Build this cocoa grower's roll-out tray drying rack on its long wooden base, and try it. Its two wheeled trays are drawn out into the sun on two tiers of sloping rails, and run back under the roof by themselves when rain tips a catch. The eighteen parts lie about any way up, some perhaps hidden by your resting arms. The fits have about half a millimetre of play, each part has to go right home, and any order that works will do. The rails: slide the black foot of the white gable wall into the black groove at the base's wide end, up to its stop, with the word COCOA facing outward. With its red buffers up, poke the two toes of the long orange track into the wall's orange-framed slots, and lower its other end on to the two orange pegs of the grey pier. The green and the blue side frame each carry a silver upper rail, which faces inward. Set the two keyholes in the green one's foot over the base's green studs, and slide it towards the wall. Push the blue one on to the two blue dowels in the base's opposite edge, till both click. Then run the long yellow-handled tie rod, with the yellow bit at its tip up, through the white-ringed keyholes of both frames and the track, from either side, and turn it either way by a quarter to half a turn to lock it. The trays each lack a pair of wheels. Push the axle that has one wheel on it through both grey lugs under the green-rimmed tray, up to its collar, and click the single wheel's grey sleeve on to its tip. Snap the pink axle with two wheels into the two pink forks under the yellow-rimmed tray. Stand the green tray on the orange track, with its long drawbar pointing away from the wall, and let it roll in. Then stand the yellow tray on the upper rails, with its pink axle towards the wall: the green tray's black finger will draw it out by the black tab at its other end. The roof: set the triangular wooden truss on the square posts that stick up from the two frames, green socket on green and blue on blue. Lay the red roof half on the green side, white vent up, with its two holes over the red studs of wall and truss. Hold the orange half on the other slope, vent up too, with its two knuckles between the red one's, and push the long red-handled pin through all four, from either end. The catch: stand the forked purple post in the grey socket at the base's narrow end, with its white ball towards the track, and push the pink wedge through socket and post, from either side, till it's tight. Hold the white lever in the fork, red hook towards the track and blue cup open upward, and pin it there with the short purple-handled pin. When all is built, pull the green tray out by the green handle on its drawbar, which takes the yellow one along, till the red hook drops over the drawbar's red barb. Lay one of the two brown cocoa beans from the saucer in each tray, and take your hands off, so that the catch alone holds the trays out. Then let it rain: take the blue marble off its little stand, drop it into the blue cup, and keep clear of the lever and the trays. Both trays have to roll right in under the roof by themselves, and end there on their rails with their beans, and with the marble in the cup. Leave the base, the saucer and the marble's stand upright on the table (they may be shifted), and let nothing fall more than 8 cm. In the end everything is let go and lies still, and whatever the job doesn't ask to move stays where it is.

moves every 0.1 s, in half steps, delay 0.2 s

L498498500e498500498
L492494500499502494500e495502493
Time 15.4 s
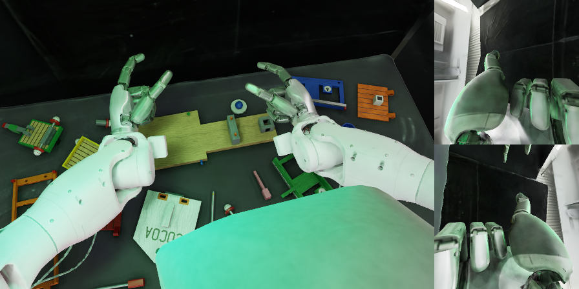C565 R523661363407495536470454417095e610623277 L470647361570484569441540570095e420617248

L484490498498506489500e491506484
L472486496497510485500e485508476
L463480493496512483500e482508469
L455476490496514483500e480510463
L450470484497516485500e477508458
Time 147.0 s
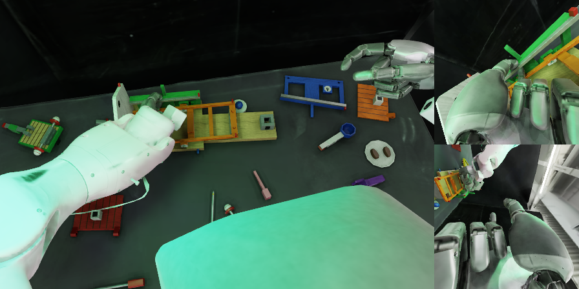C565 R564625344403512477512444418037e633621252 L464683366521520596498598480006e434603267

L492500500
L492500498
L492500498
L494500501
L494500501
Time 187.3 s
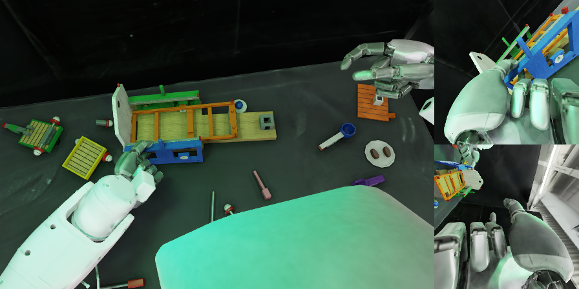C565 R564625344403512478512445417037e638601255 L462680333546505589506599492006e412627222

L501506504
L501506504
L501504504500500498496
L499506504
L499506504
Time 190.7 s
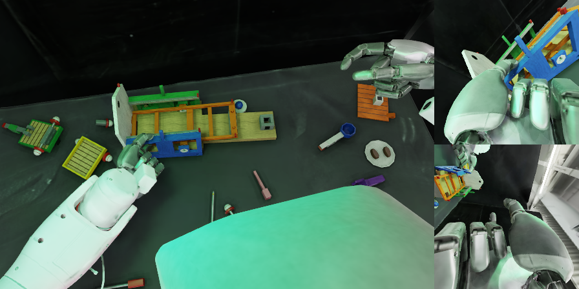C565 R564625344403512478512445417037e638601255 L461683340545498589507600499006e416630226

L500498500508498502496
hold
hold
hold
hold
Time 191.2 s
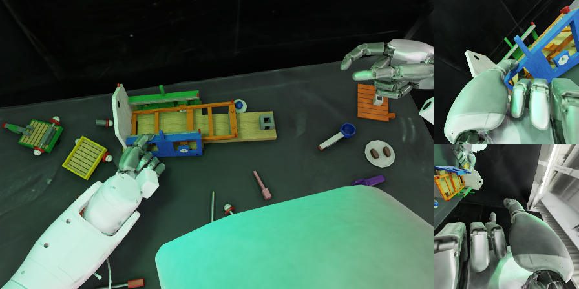C565 R564625344403512478512445417037e638601255 L461683340544493589506600505006e417631225

L500498500506494499496
L500498500511490498496
L500498500511490498496
L500498502512490501496
L500498502508494500496
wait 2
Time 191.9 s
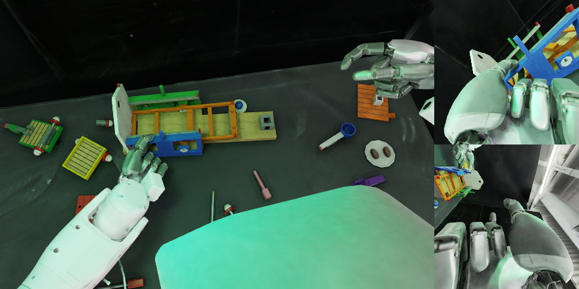C565 R564625344403512478512445417038e638601255 L461683340537485592505599514006e419635224

hold
L500498502506494499496
L502498502514490501496
L502498502516488502496
L502498502515488499497
L502498500508494500497
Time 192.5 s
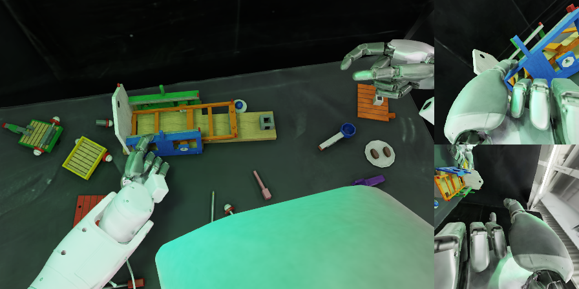C565 R564625344403512478512445417038e638601255 L461683340533479592504598520006e421637224

hold
hold
hold
L500498502506506501497
L501498504509514504497
L501498504505510503497
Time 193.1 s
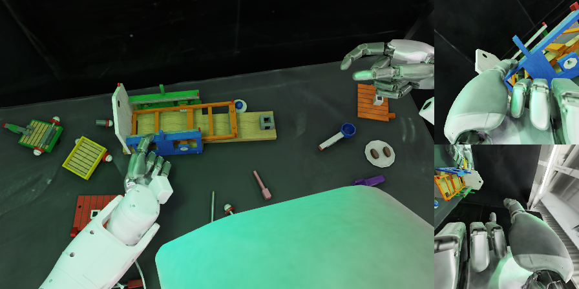C565 R564625344403512478512445417038e638601255 L461683341530474592503597526006e423639223

hold
hold
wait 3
L500500500500500500514
L500500500500500500506
hold
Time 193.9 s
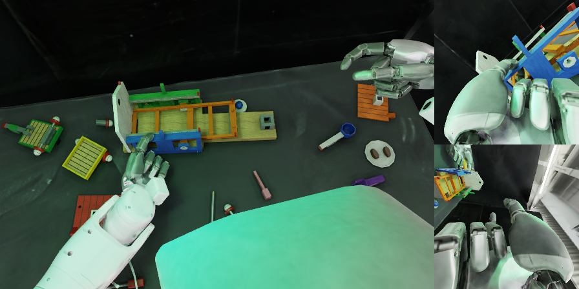C565 R564625344403512478512445417038e638601255 L461683341535472590503596529006e423638224

hold
hold
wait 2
L501502496500500500514
L503502495500500500514
L504502493500500500508
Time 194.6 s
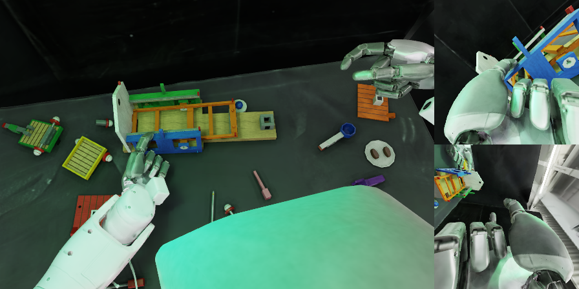C565 R564625344403512478512445417038e638601255 L461683341535472589503596529012e423638224

L501504494
L498504498
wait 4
L498502491
L495502485
L495502485
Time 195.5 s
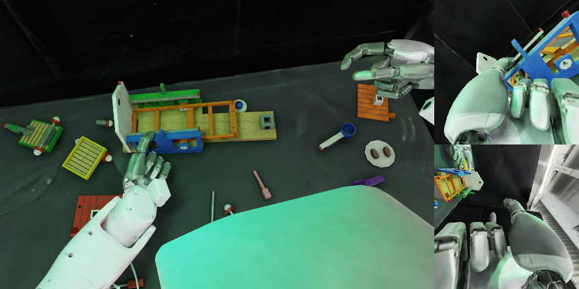C565 R564625344403512478512445417038e638601255 L462683340535471589504595529021e422638223

L496500489
L496500489
L496500489
L496500491
L497500493
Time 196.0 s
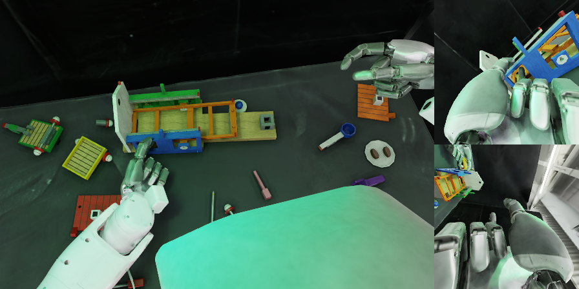C565 R564625344403512478512445417038e638601255 L461683336535472589503596529021e421637221

L497500493
L497498493
L497498493
L499500494e503506486
L499500494e503506486
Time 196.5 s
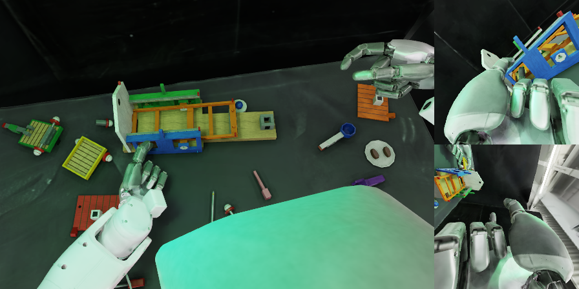C565 R564625344403512478512445417038e638601255 L460683334535472589503596529021e420637219

L500502492
L497500493
L499498494
L499498494
L497500493
